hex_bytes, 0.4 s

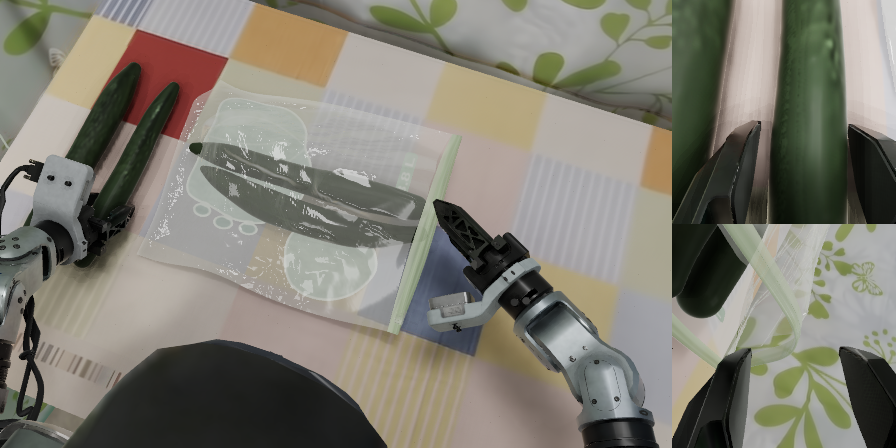R 120 583 225, -56 21 80, -34 -94 1, 44. L -282 677 275, 26 68 68, 94 -1 -35, 44. Camera 690, 0 94 35, 100 0 0

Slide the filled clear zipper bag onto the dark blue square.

7FC7F796C80480E7FA92195A8005C9804817811605
